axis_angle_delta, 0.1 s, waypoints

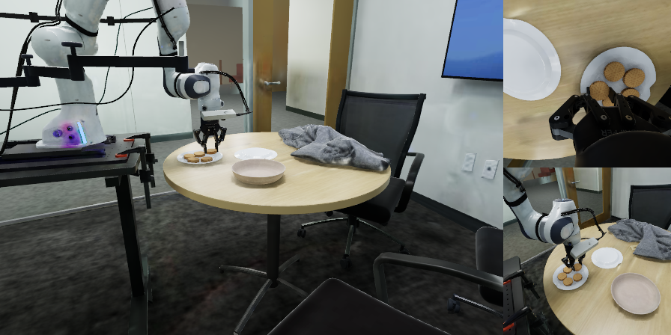R 464 34 33, -1 -1 -100, -97 -23 1, 46. Camera 326 -1248 415, 22 91 -34, 97 -24 0

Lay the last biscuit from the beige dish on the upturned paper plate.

position: -0.2 0.1 -1.2; rotation: 0.47 -0.35 -0.81 0.3; gripper: 0.6
